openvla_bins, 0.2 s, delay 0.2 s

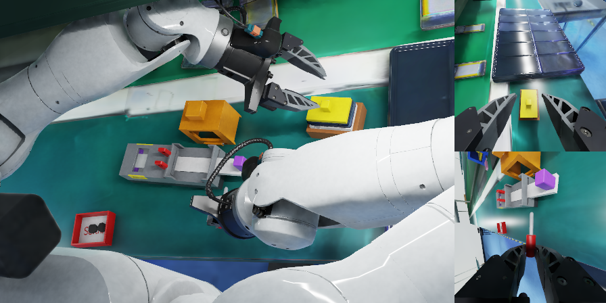R -10 114 849, -31 22 92, 93 29 25, 15. L 131 -94 807, 88 35 33, -27 92 -27, 45. Camera 817, -45 -36 -82

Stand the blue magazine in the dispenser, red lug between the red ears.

128 128 128 128 128 128 0 124 114 138 121 140 103 148
